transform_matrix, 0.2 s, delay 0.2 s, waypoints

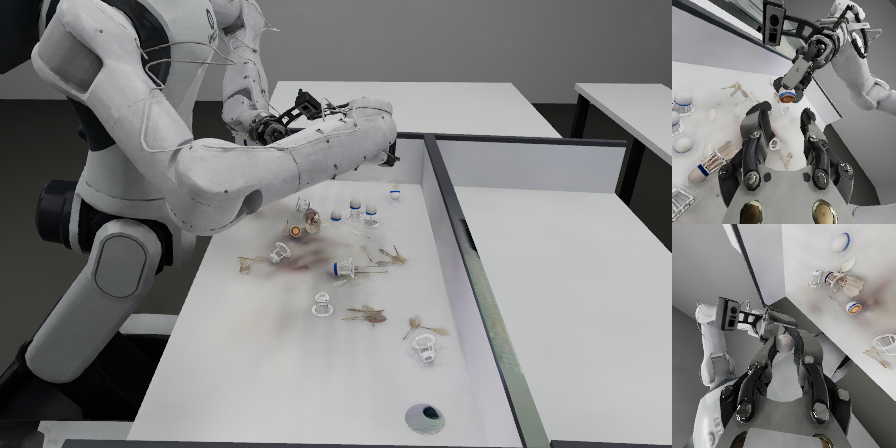R 336 27 202, -33 80 -50, -7 -55 -83, 23. L 296 60 195, 64 -76 -6, -53 -50 68, 39. Camera 383 -1096 653, -2 88 -48, 100 2 0
right matrix: 0.941 -0.072 -0.330 0.336 0.238 -0.552 0.799 0.027 -0.240 -0.831 -0.502 0.202; gripper: 0.023
left matrix: 0.553 -0.531 0.642 0.296 0.405 -0.502 -0.764 0.060 0.728 0.683 -0.062 0.195; gripper: 0.039

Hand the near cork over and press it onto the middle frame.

right matrix: 0.958 0.038 -0.283 0.347 0.250 -0.595 0.764 -0.003 -0.139 -0.803 -0.580 0.202; gripper: 0.000
left matrix: 0.692 -0.361 0.626 0.286 0.321 -0.623 -0.714 0.079 0.647 0.694 -0.315 0.180; gripper: 0.040
